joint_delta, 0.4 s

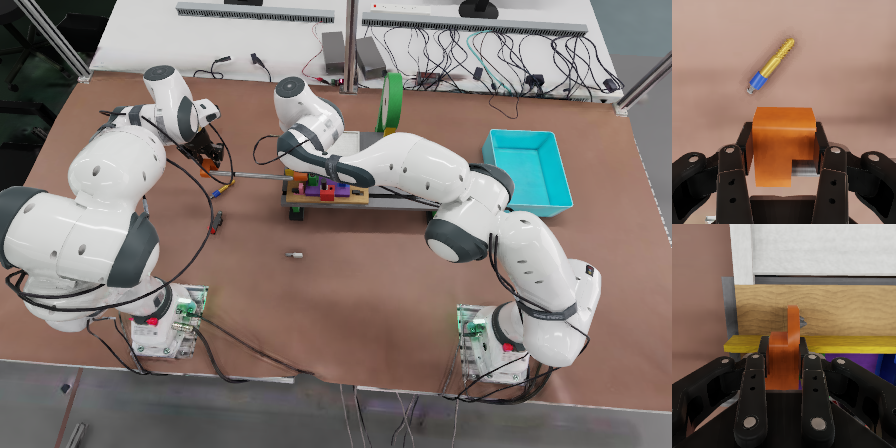R joints 60 49 -7 -58 2 109 54, 443 118 200, 6 0 -100, 4 -100 0, 27. L joints 58 -29 -69 -142 -34 123 13, 428 418 201, -4 -1 -100, -1 -100 1, 45. Camera -163 -22 1113, 41 2 -91, 7 -100 1

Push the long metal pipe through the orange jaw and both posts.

R499496502497496499508473 L492483515486488510491459
